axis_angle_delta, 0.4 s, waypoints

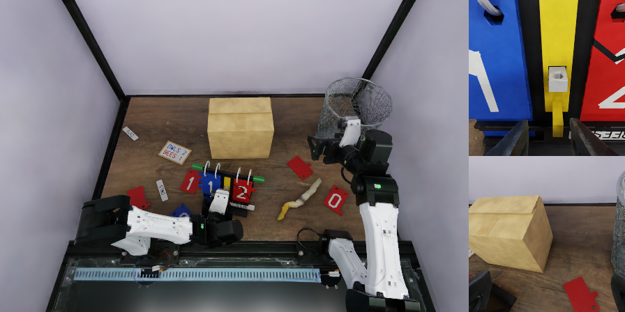R 275 -259 323, 86 32 -40, 25 -94 -22, 93. L 167 56 94, 85 -17 -49, -21 -98 -1, 30. Camera -172 3 959, 52 1 -86, 0 -100 -1

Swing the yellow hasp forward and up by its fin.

right position: 0.0 0.0 0.0
left position: 0.7 -0.8 -0.9; rotation: -0.28 0.56 -0.78 2.1; gripper: 3.1
